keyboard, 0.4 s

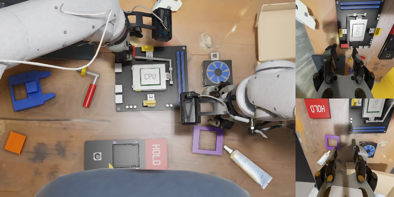R 150 934 126, -34 94 -1, -3 0 100, 54. L -42 925 275, 24 97 1, 3 0 -100, 45. Camera 1036, 0 99 16, 100 0 0

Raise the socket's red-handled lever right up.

R> x1 L> f11 w1
